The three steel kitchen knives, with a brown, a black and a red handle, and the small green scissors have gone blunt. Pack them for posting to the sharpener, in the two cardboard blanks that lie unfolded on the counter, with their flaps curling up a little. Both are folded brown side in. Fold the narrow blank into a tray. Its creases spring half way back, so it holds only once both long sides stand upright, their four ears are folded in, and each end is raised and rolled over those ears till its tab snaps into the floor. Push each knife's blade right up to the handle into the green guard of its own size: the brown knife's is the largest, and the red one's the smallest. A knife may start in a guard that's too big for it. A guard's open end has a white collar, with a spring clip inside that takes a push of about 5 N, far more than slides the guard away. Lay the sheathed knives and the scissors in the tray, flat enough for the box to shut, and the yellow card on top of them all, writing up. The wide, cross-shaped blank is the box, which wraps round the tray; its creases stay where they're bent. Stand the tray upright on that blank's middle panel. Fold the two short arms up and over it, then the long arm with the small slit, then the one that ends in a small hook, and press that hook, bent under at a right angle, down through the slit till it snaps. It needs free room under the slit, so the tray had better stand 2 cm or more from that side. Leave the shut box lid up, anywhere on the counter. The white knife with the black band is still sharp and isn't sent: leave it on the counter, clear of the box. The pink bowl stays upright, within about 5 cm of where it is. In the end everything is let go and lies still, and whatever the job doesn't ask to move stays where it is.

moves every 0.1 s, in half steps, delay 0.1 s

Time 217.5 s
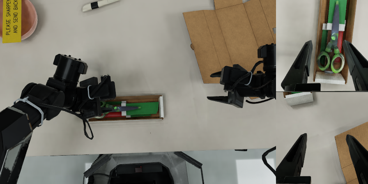C579 R549698293430570514519500598055 L477704286557581509518498402048

L392486585497442512509
L392486583498442510506
L394488583500442508508
L394490583502442506506
L392490583504442504508
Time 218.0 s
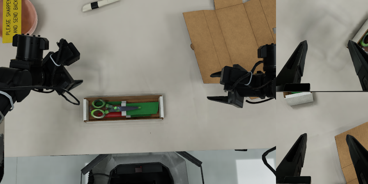C579 R549698293430570514519500598055 L452700307539586532564499423062

L392488583506442502506
L392488583508442500508
L392488581510444500505
L392490583514444499507
L392490583516444497506
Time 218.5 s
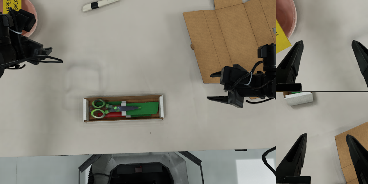C579 R549698293430570514519500598055 L425697327517584551594502466074

L392488583518444495508
L392488583520446493506
L433492551512470497500
L475500519504492500500
hold
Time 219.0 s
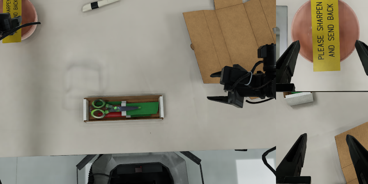C579 R549698293430570514519500598055 L403695343497577564600500504083

hold
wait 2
L502534508500496500500
L501568514
L502578506
L500576496494498498500
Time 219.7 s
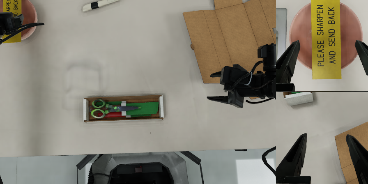C579 R549698293430570514519500598055 L403700346496575566600500506083

L498536498
L500510500
L500498502502500502460
L500498500502500502460
L500496500500500500472
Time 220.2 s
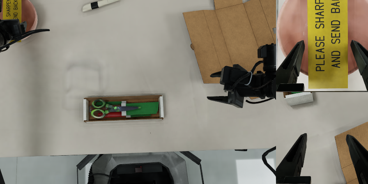C579 R549698293430570514519500598055 L403709345496577564600500507062

L500498500500500500487
L500500500500500500487
L500502500500500500487
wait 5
L500474500
L500448500
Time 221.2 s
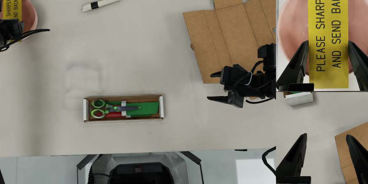C579 R549698293430570514519500598055 L403708345496577563600500507055

L515432489498510502490
L531428480498518504490
L569462449492536504490
L600498425486552505490
L613522407480558503490
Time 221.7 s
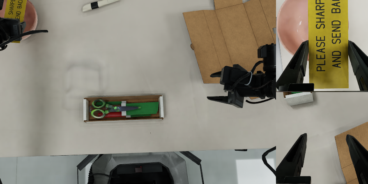C579 R549698293430570514519500598055 L412697339505580560599503488055

L611524409484560503490
L607522411488560501490
L609516411490558500490
L609516411494558498490
L611518409496560494490
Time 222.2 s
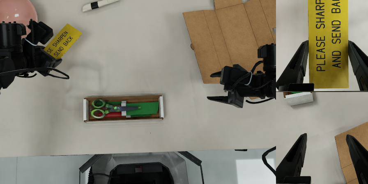C579 R549698293430570514519500598055 L440703317531586541579501438055

L609520409496560492490
L609520409498560492490
L609518409502560490490
L609516409505560486490
L607518409507558484490
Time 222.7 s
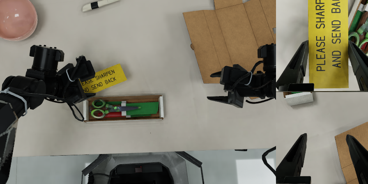C579 R549698293430570514519500598055 L467708295554582518535497406055

L607520411509558482490
L565512443505534488490
L521506479498510498490
L496502500
L496502502
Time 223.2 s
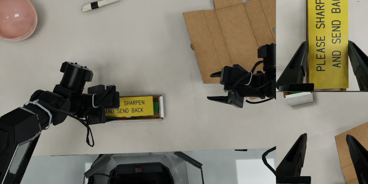C579 R549698293430570514519500598055 L484710281565576503505500400055

L496502502
hold
hold
hold
hold
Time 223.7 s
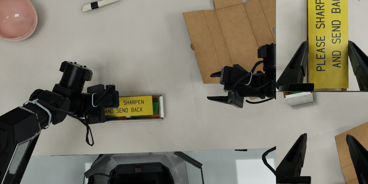C579 R549698293430570514519500598055 L483710281564576503505500400055

L500508500
L500514500
L500518498
L500518498
L500518498
L500516500
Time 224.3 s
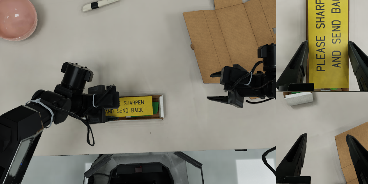C579 R549698293430570514519500598055 L484713281564577503505500400055

L500512500
L500506500
hold
hold
hold
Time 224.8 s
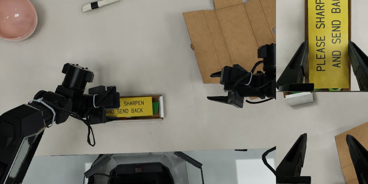C579 R549698293430570514519500598055 L484715281564577503505499400055

R452510490500494498509 L500500500502500498514
R405522481500488496509 L500500500502500500512
R377528470500482496514 L498500498500500500508
R379532470500482496510
R379534472500482498514 L480470501500496498500
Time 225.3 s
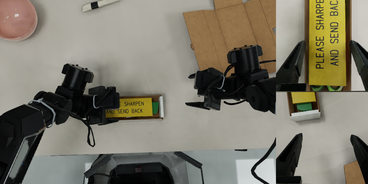C579 R532701290431572510513499599070 L483715281564576503505500400066

R379534472498484498510 L462440502500494498500
R379536474498484496514 L417434512502484496500
R377532476500482496510 L385446516504478494500
R377532476500484498514 L361462513502474494500
R379534476500484498510 L363464509500474494500
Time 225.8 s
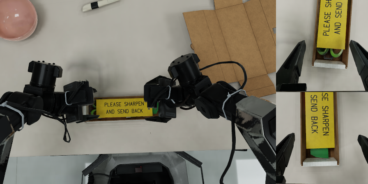C579 R503708284432573500500500600092 L466704283566574511515501401066

R427524484500490498505 L365464511500474494500
R472512495 L365462513500474492500
R502502504 L417476512500482496500
R504502504 L470490507500490500500
R504502504 L504498498
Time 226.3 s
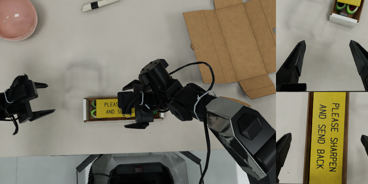C579 R490712281433574495493500600099 L438697285567571523533500405066

R502500504
hold
hold
hold
hold
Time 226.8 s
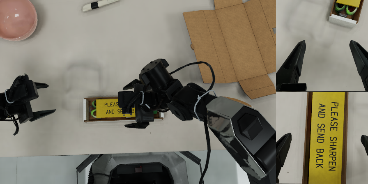C579 R490712281433574496494500600099 L439697285567571523532500405066

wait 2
R500524500500502500500
R502548498500504500500
R504562494
R506566490496500496500
R502538496498500498460
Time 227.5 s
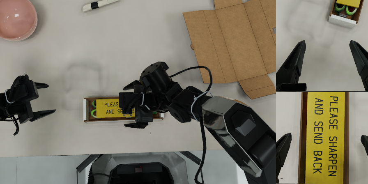C579 R490718282432573498496499600099 L439697285567571523533500405066

R500516498498500498460
R500504498500500500465
R500500498500500500481
R500500498500500500481
R500500500500500500481
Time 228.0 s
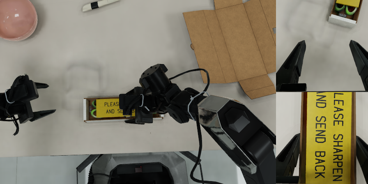C579 R490722281433574497496500600070 L439697285567571523533500405066

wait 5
R500484500
R500468500
R502436498
R498408502
R509398516506506504490
R527404527506516504490
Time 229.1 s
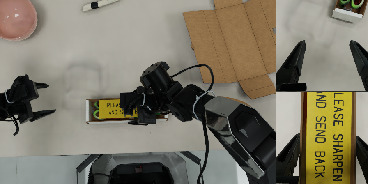C579 R493714280437577496498504600070 L439697285567571523533500405066

R560428535502528498490
R584446546502536496490
R596458547502538496490
R596464545502538496490
R594468545502538496490
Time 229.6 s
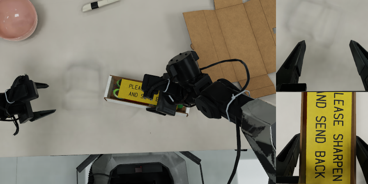C579 R511704289443581512525504597070 L439697285567571523533500405066

R594472545504538498490
R596474545506540498490
R596476547506540500490
R596474547508540502490
R598474549508540502490
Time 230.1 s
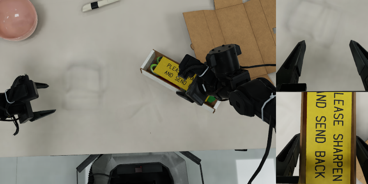C579 R535701299454584530557502582070 L439697285567571523533500405066

R598476547510540502490
R596476549512542503490
R596478547512540503490
R596480547512538505490
R600484549514540505490
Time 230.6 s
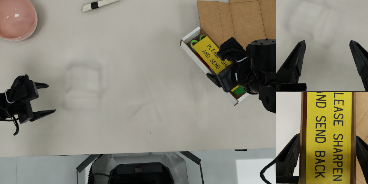C579 R559699309468582547582500557070 L439697285567571523533500405066

R602488549514540505490
R602494549516540507490
R600500549516540507490
R561500529510522502490
R519496513506506500490
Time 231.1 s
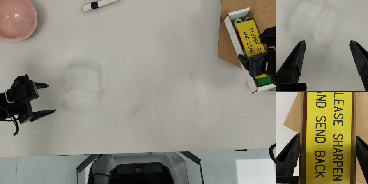C579 R583700319483577562597500525070 L439697285567571523533500405066

R496488508
R494486508506498502490
R496486508506498500490
R496486508506496500490
R496488506
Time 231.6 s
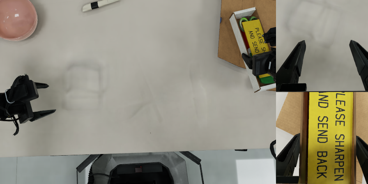C579 R585701320484576563597500524070 L439697285567571523533500405066

R498490506
R500490504
R500492504
R500496502
hold
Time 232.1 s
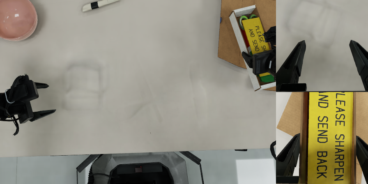C579 R584699321484575564597500525070 L439697285567571523533500405066

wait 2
R524502509498516500490
R547504518498530500490
R561506525498534500490
R563510525498534500490
R563512525500536498490
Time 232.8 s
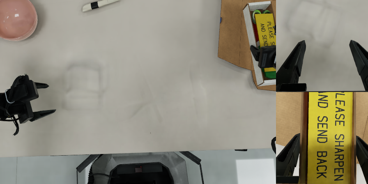C579 R592699324495575566600501507070 L439697285567571523533500405066

R561510525500536498490
R537510516500520500490
R516508507498506500490
R506506500
R504504500
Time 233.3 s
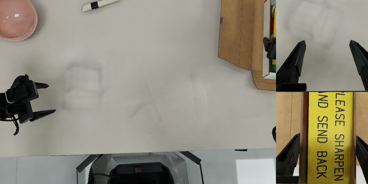C579 R601700328507575566599500489070 L439697285567571523533500405066

R504506500
R504506498
R504504498
R502502500
hold
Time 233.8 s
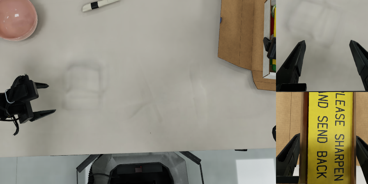C579 R601700328507575566599500489070 L439697285567571523533500405066

hold
hold
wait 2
R503516524
R506532546
R509544559
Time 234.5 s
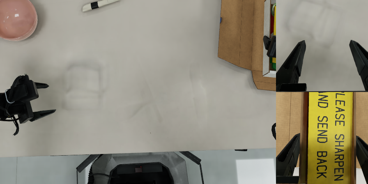C579 R602701331507575566599500489070 L439697285567571523533500405066

R509550559
R506550544
R505548530
R501536514
R500528506
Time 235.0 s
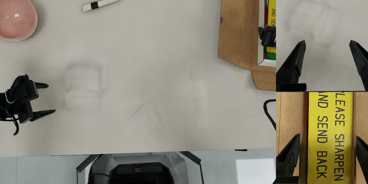C579 R603713341507576565599500489070 L439697285567571523533500405066

R500524504
R500526500
R498528496
R498522498
R498512500
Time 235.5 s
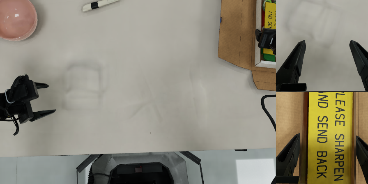C579 R604718342507575565599500489070 L439697285567571523533500405066

R498510500
R498512498
R500516498
R500516498
R498510498
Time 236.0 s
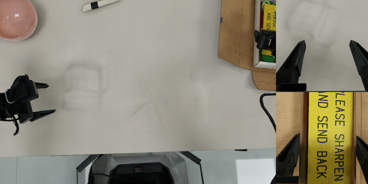C579 R604721342507575566599500489070 L439697285567571523533500405066

R498508496
R498508496
R498508496
R498508496
R498508496
R498508494
R498508496
R498506496
